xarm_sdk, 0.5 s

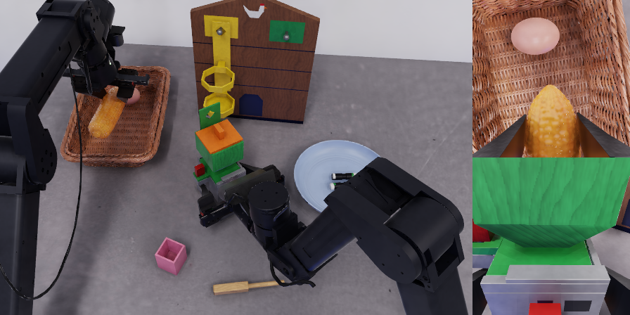R 391 51 56, 80 56 -21, 58 -82 -1, 84. L 535 288 107, 30 -2 -95, -7 -100 0, 41. Camera -131 -16 743, 64 5 -77, 9 -100 0
right.set_servo_cartesian([391.3, 51.4, 56.0, -178.3, -77.6, 33.4])
right.set_gripper_position(815)
left.set_servo_cartesian([535.4, 287.7, 107.2, 179.9, -17.4, -4.2])
left.set_gripper_position(397)

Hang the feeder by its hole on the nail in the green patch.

right.set_servo_cartesian([391.7, 51.7, 55.0, -179.4, -77.8, 35.0])
right.set_gripper_position(425)
left.set_servo_cartesian([535.1, 287.7, 107.4, 179.8, -17.4, -4.2])
left.set_gripper_position(0)
